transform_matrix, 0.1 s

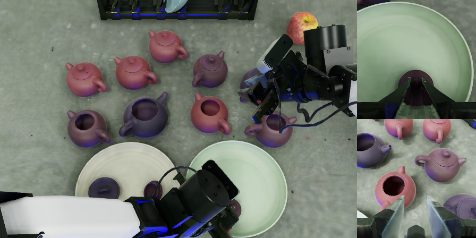R 428 -136 117, 42 60 -68, 82 -58 0, 25. L 220 -99 35, 39 -57 -72, -81 -59 4, 12. Camera -15 -3 724, 52 0 -85, 1 -100 1
right matrix: 0.393 0.817 0.422 0.428 0.551 -0.577 0.603 -0.136 0.736 -0.005 -0.677 0.117; gripper: 0.025
left matrix: 0.445 -0.808 0.386 0.220 -0.570 -0.588 -0.574 -0.099 0.691 0.035 -0.722 0.035; gripper: 0.012

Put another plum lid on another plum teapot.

right matrix: 0.392 0.817 0.423 0.428 0.551 -0.577 0.603 -0.136 0.737 -0.004 -0.676 0.117
left matrix: 0.441 -0.809 0.389 0.220 -0.564 -0.587 -0.580 -0.098 0.698 0.036 -0.715 0.040; gripper: 0.000
